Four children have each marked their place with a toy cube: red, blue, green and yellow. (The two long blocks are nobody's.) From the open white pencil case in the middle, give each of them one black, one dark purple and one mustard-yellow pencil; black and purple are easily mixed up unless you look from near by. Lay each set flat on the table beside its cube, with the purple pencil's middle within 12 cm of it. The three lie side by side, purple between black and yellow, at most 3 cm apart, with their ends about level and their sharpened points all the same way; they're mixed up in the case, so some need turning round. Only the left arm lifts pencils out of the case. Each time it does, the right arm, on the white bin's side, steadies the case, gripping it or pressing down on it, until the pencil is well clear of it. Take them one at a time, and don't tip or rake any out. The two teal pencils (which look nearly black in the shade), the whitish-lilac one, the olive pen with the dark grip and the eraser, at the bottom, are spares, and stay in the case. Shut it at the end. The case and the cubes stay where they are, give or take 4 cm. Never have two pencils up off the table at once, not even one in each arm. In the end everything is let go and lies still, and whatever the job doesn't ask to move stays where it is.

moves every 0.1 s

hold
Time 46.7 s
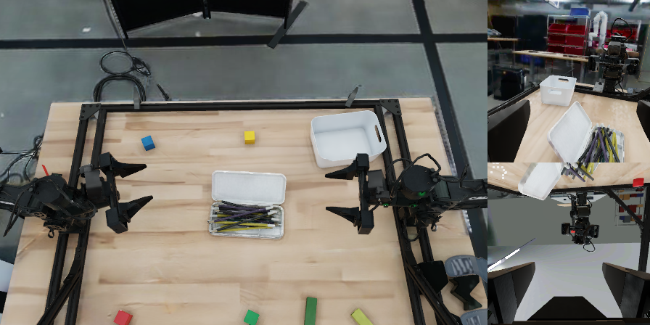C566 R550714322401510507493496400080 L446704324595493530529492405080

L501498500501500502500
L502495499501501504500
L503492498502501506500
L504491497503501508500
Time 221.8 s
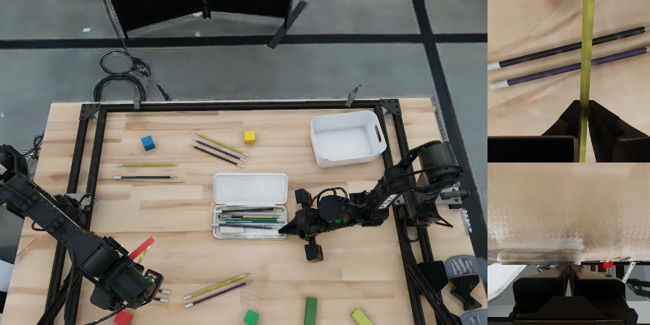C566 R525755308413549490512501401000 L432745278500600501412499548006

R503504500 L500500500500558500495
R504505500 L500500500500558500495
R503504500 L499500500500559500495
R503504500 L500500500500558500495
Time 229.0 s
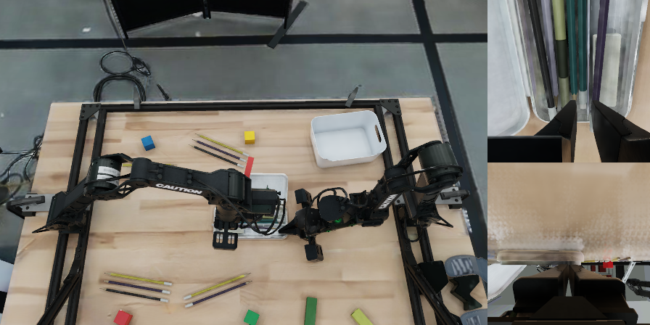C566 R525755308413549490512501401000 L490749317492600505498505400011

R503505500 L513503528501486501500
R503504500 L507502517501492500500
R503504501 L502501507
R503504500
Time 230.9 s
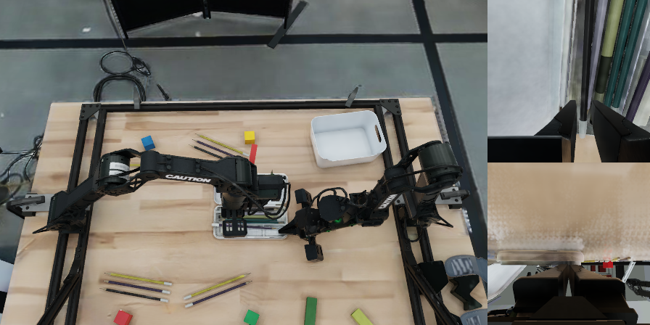C566 R525755308413549490512501401000 L492750323490599505508506400011

R503504500
R503504500
R504505500
R503504500
R503504500
R503504500
R503505500
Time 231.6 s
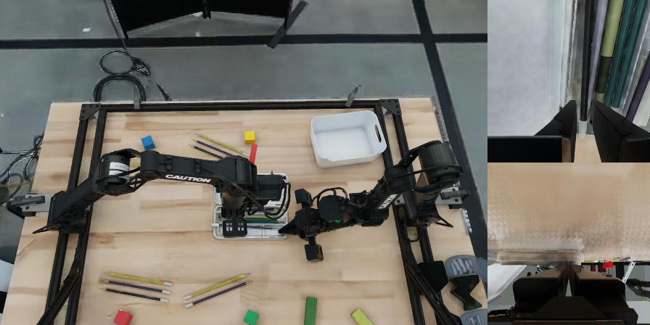C566 R525755308413549490512501401000 L492750323490599505508506400011

R503504501
R504504500
R503504500 L502506499
R503504500 L502512498500502500500
R503504500 L501513499
R503505500 L500508500
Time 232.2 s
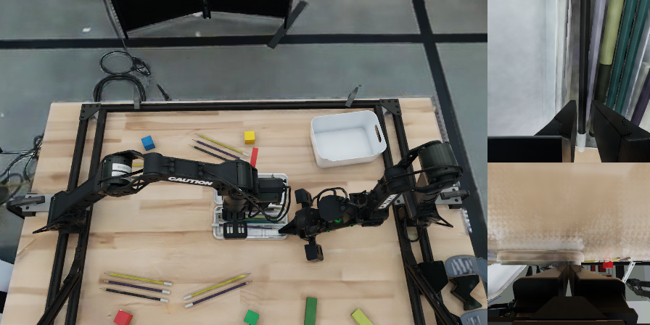C566 R525755308413549490512501401000 L492754323491599505506506400011

R503503500 L500504500
R503504500 L500503501
R503505500 L500503500
R503504500 L499502500500500500489
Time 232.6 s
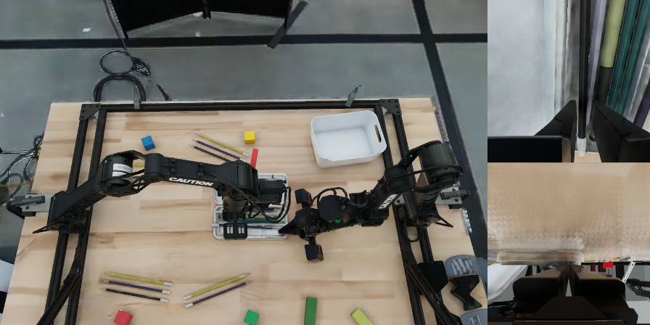C566 R525755308413549490512501401000 L492755323491599505506506400009

R503504500 L499501500500500500489
R503504500 L500500500500500500495
R503504501 L500500500500500500495
R503504500 L500501500500500500495
R504505500 L499495500
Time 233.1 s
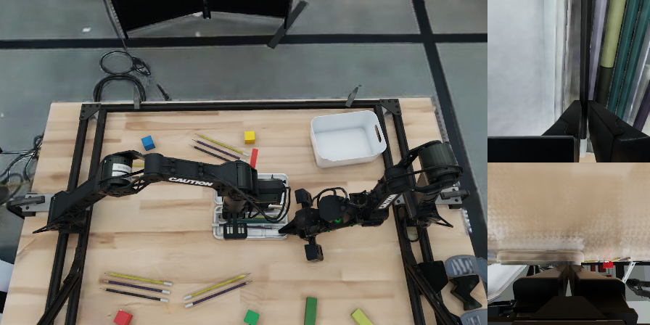C566 R525755308413549490512501401000 L493755323491599505506506400006

R503504500 L499489500
R503504501 L501485500
R503505501 L501487496500500499495
R503504500 L501489492499500498495
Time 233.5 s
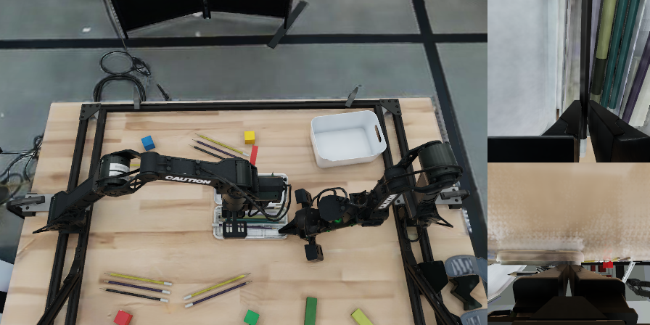C566 R525755308413549490512501401000 L492750322492600505506506400005

R503504500 L502490489499500497495
R503504500 L502490490499500497495
R503504501 L501491489499500497495
R503504500 L501490489499500497495
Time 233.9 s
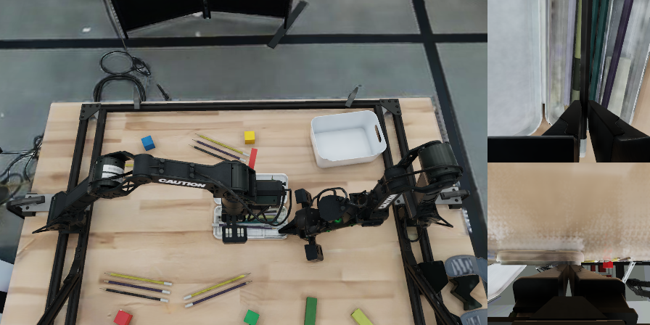C566 R525755308413549490512501401000 L493746318496600505506505400005

R503504500 L500494492
R503504500 L501494493499500498495
R503504501 L501492491
R503505500 L501490489499500497495
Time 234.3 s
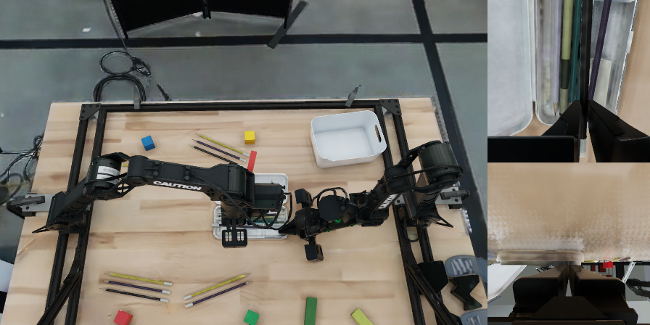C566 R525755308413549490512501401000 L494742314499600504506504400005

R503504500 L501490488499500497495
R503504501 L501490490499500497495
R503504500 L502490490500500497495
R503504500 L501492492
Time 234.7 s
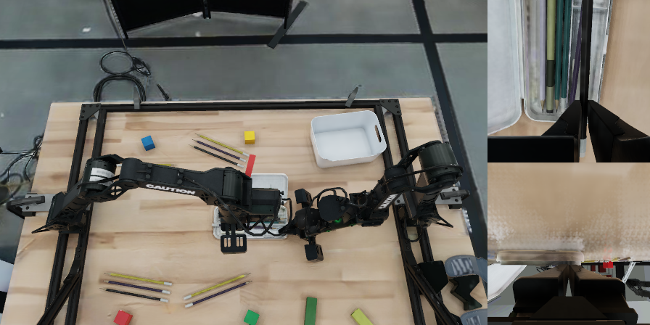C566 R525755308413549490512501401000 L495739310504600503506503400005

R503504501 L501493492500500498495
R503504500 L502492491499500497495
R503504500 L502489490499499497495
R503504500 L501490489499499497495
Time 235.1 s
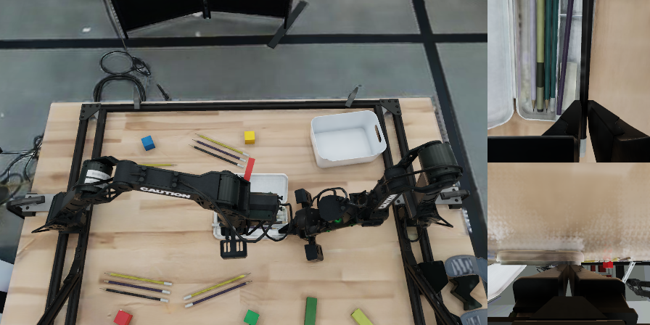C566 R525755308413549490512501401000 L496735306507600503506502400005

R503504500 L501490489499500497495
R504505500 L502491489499500497495
R503504500 L501494492
R503504501 L500497497
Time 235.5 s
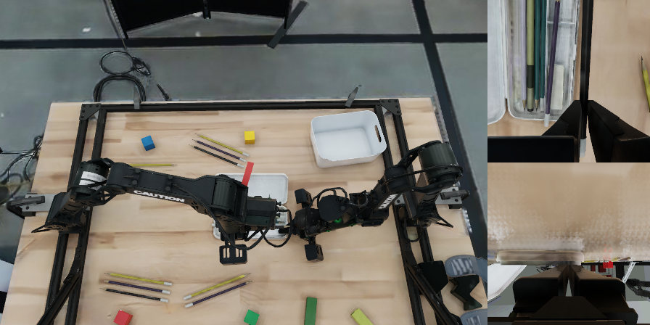C566 R525755308413549490512501401000 L496732303511599502506501400005

R503504500
R503504500
R503505499
R503504500
R503504500
R504504500
R503504501
R503504501
R503504500
R503504500
R503504500
R503504500
R503504501
R503505501 L499503496
R504504500 L498507486499498500495
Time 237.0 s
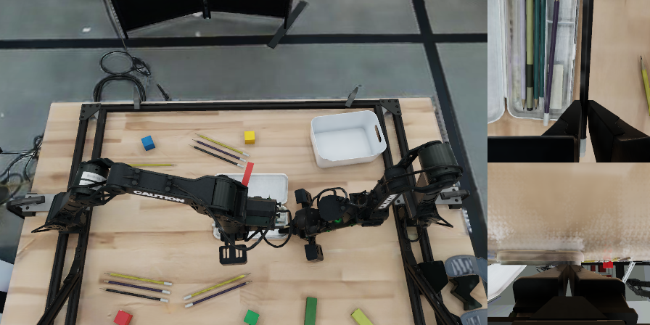C566 R525755308413549490512501401000 L496732302511599502507501400005

R503504500 L493513472499495502495
R503504500 L489519461498492503495
R503504500 L484524453498491504495
R503504500 L479527449498490505495
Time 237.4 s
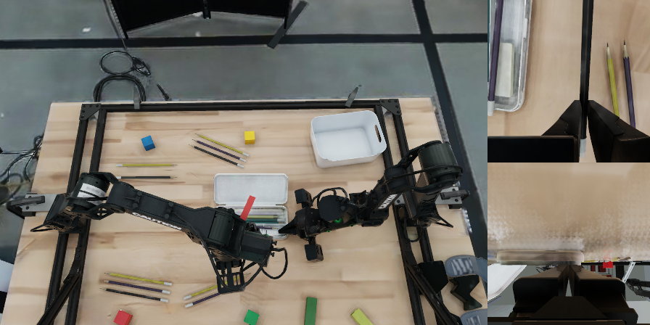C566 R525755308413549490512501401000 L492740286507600501517499402005

R503504501 L475528448499489505495
R503504500 L472528450500489505495
R503504500 L472526456501490505495
R503504500 L473521464501492504495
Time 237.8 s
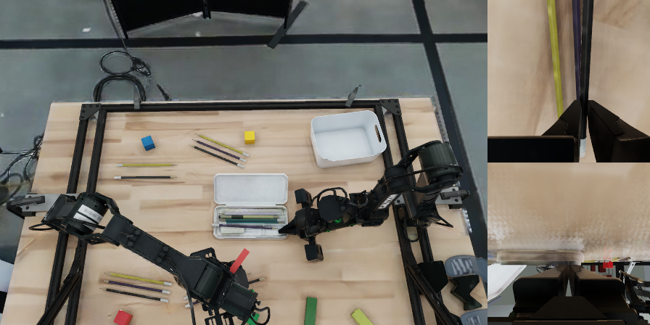C566 R525755308413549490512501401000 L482750266500600501531501405005

R503504500 L478516473501494503495
R503504501 L486510484500496501495
R503504500 L495504494
R503504500
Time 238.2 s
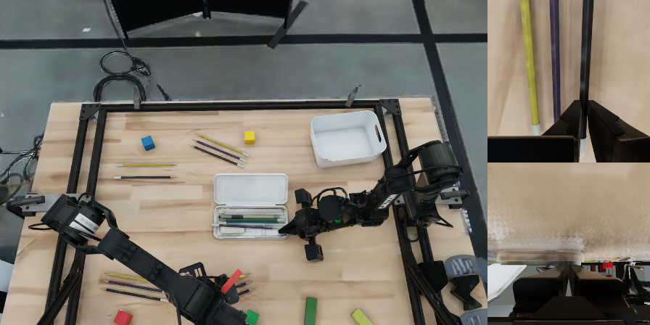C566 R525755308413549490512501401000 L477754260499600501536502407005

R503504500
R503504500
R503504500
R503504500
R503504501
R503504500
R503504501
R503504500
R503504500
R503504500
R503504500
R503504501
R503504500
R504505500
R503504500
R503504501
R503504500
R503504500
R503504501 L499504500
R503504500 L500507501
R503504500 L500508500
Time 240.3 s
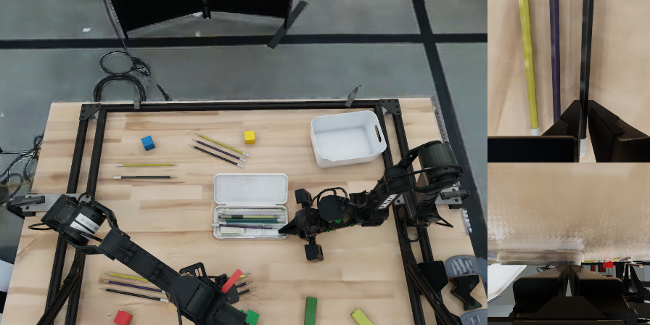C566 R525755308413549490512501401000 L477755260499600501536502407005

R504505500 L500506500
R503504500 L499505500
R503504500 L499503501
R503503500 L500503501
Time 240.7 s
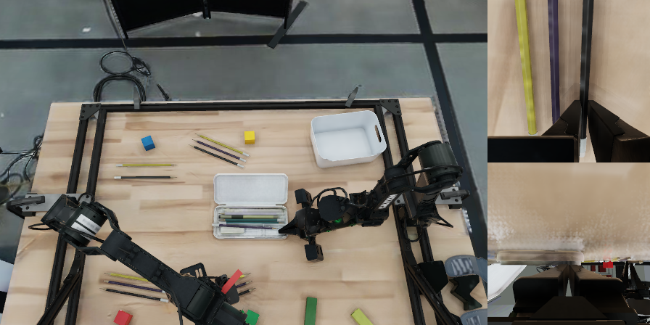C566 R525755308413549490512501401000 L477757260499600501536502407005

R503504500 L499504500
R503504500 L500503500
R503504500 L500501501501500500514
R503504500 L500501501500500501506
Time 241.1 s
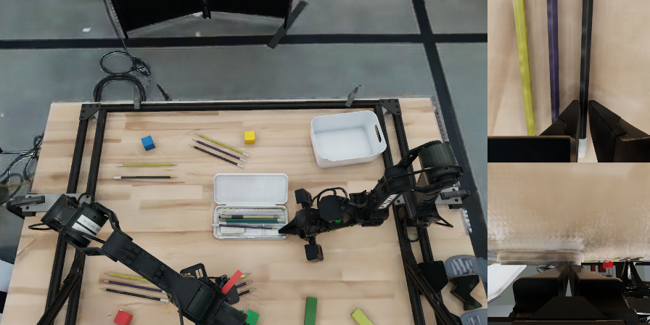C566 R525755308413549490512501401000 L477758260499600502536502407010

R503504500
R503504500
R503504500
R503504500
R503504500
R503505500 L500494499
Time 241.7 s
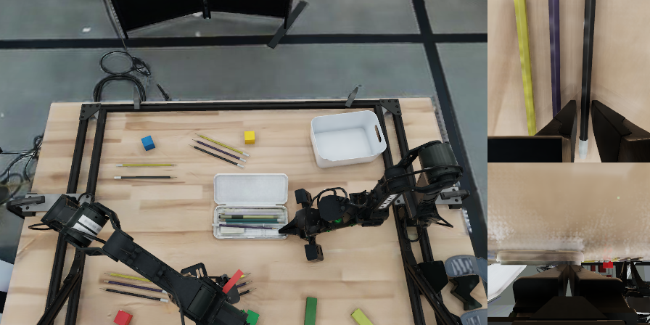C566 R525755308413549490512501401000 L477758260499600502536502407011

R503504500 L499488500
R503504501 L500485500
R503504500 L501491500
R503504500 L500497500
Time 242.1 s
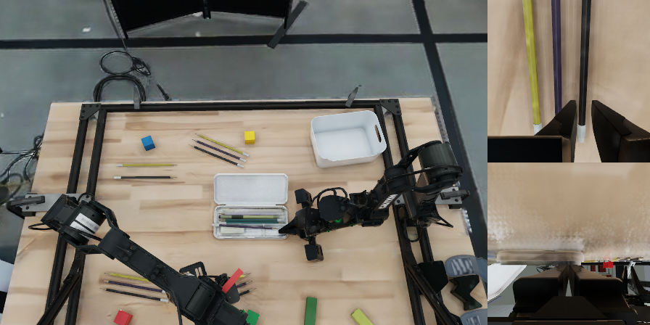C566 R525755308413549490512501401000 L477753260498600502536502407011

R503504500
R503504500
R502504501
R503505500
R503504500
R503504500
R503504501
R503504501
R503504501
R503503500
R504505500
R503504500
R503504500 L502499502
R502504500 L508499507500502500500
R503504500 L517498515500505500500
R503504500 L525497523500507500500
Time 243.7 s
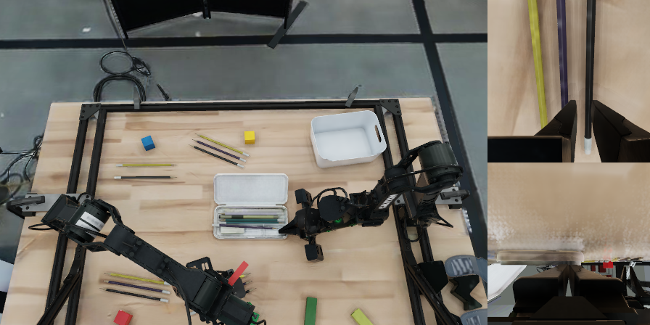C566 R525755308413549490512501401000 L480753263498600501533502406011

R503505501 L530496531501509500500
R503505500 L533496538501510500500
R503504500 L534496544500511500500
R504505500 L534496549500511500500
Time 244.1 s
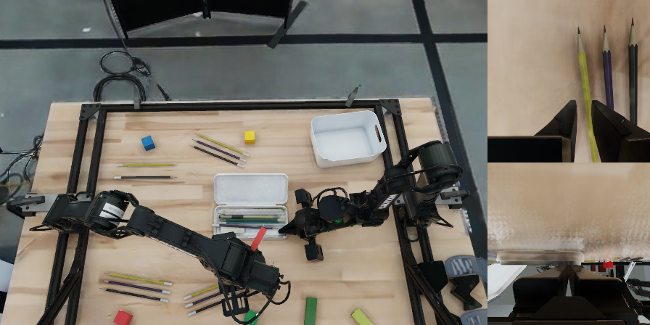C566 R525755308413549490512501401000 L494752280498600502518502402011

R503504500 L531496553500512500500
R503504500 L526496553500512501500
R503504500 L522497551500511500500
R503504500 L517498546500509500500
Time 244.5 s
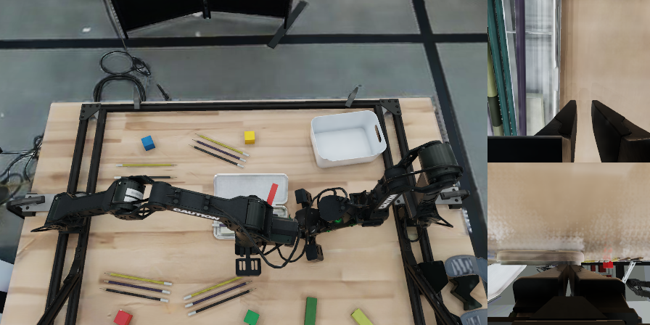C566 R525755308413549490512501401000 L503751301497600501503501400011

R503504500 L512499539500508501500
R502503501 L508498530500506501500
R503504500 L504499518500504500500
R503505500 L501500508
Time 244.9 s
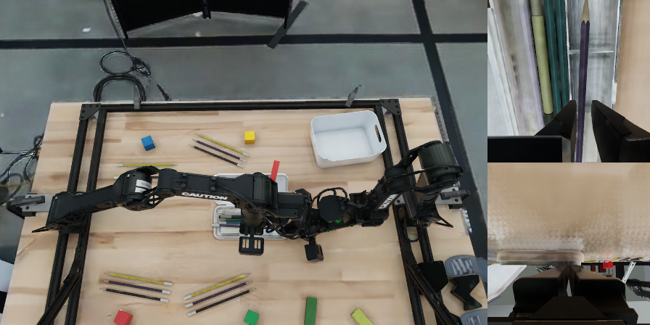C566 R525755308413549490512501401000 L505750312496600501496501400011

R503504500 L501500502
R503505501
R503504500
R503504500
R503505501
R503504500
R504505500
R504504500
R503504500
R503504500
R503504500
R503504500
R503504500
R503504500
R503504500
R503504501 L500506500
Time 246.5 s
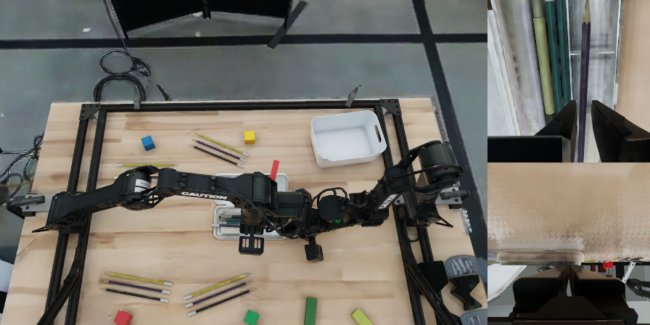C566 R525755308413549490512501401000 L506750312497600501495501400011

R503504501 L501512498
R503505500 L501512499
R503505500 L501506500
R503504500 L500502501
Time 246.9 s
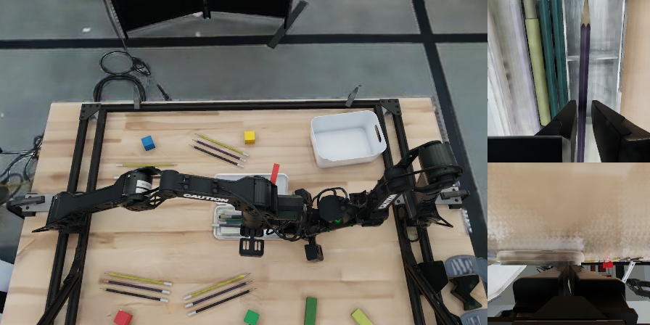C566 R525755308413549490512501401000 L506754312496600501495501400011

R503504500 L500503501
R503503500 L500503500
R503504500 L501500500499500500489
R503504501 L500501500500500501489
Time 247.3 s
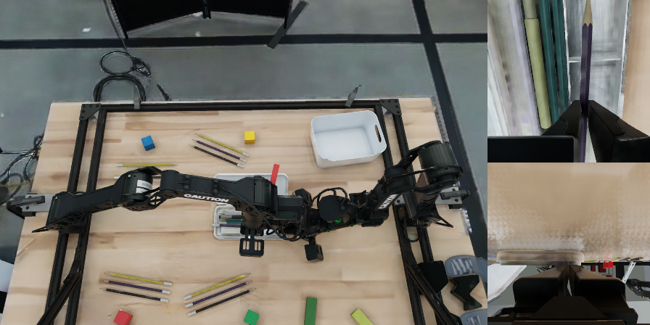C566 R525755308413549490512501401000 L506755312496600501495501400006

R503504501 L501499500500500500495
R503505500 L500500501500500500495
R503504500 L500500500500500500495
R504504501 L500494500
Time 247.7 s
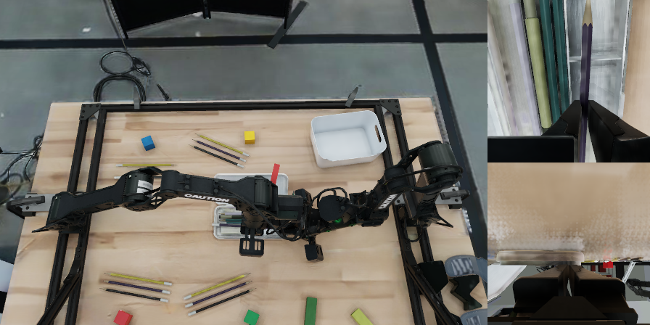C566 R525755308413549490512501401000 L506754312496600501495501400006

R503504500 L501488500
R503504500 L501485500
R503504500 L499487504500500499495
R503505501 L499489509499500498495
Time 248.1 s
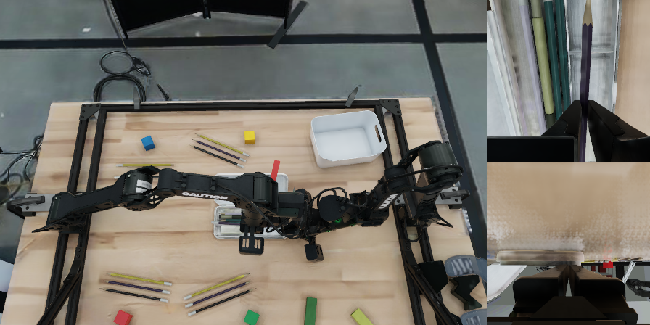C566 R525755308413549490512501401000 L505749312496600501494501400006

R503504500 L499489511499500498495
R503504500 L499489510500500498495
R503504500 L499489510500499497495
R503504500 L498489509
